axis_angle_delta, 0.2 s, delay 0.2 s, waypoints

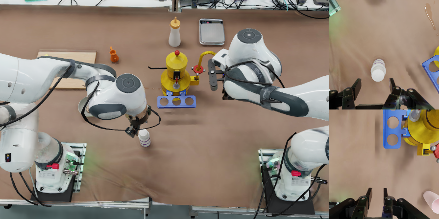R 240 -218 241, -1 0 -100, 100 5 -1, 24. L 101 132 193, 1 0 -100, 86 -50 1, 59. Camera -285 17 1158, 44 2 -90, 3 -100 -1

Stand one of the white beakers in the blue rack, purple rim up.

right position: -0.1 -0.1 0.2; rotation: -0.07 -0.83 0.55 0.7; gripper: 2.5
left position: 0.0 0.2 0.2; rotation: 0.12 0.13 -0.98 0.6
